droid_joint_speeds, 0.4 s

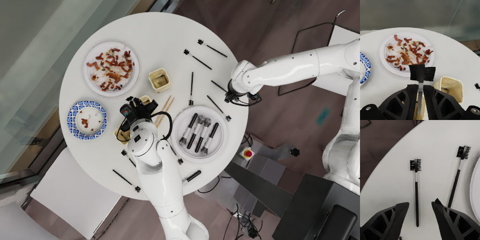R joints 12 -19 -32 -109 -23 -41 62, 347 -301 97, 0 -1 -100, 16 99 -1, 28. L joints 16 -78 -30 -62 -99 52 38, 661 -51 278, 59 -36 -72, -37 -91 15, 4. Camera 457 -30 1112, 3 -5 -100, -87 -49 0

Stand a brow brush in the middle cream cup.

[-0.03, 0.09, -0.01, -0.07, -0.18, -0.02, -0.09, 0.62, -0.14, 0.05, 0.25, 0.02, -0.23, -0.14, 0.00, 1.00]
